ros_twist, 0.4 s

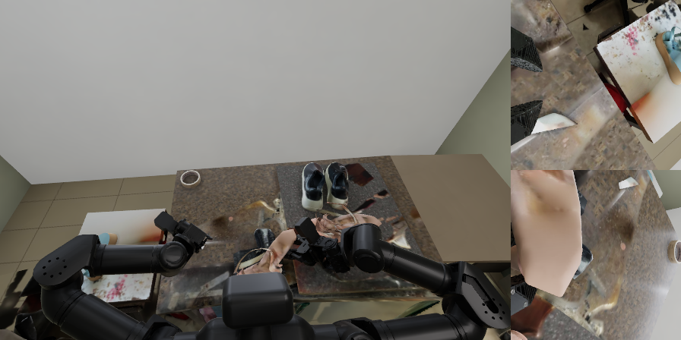R 345 -125 107, 51 47 -72, 69 -73 1, 34. L 358 262 62, 20 32 -93, 85 -53 0, 37. Camera -79 -5 1009, 66 -2 -75, -5 -100 -1

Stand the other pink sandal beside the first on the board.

right_twist: {linear: {x: -0.101, y: -0.226, z: -0.007}, angular: {x: 0.01, y: -0.01, z: -0.72}}
right_gripper: {position: 0.000}
left_twist: {linear: {x: 0.000, y: 0.000, z: 0.000}, angular: {x: 0.00, y: 0.00, z: 0.00}}
left_gripper: {position: 0.038}
